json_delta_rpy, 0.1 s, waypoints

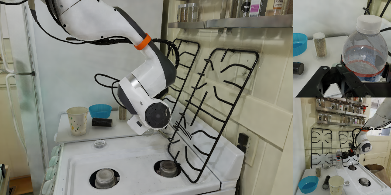R 632 164 145, 37 87 -31, 92 -39 0, 55. Camera 255 -537 460, 44 84 -32, 89 -45 5

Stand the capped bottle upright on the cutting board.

{"arm": {"position": {"x": -5.2, "y": 0.6, "z": 5.6}, "rotation": {"roll": 0.2, "pitch": -0.2, "yaw": 0.1}, "grip": 0.18}}
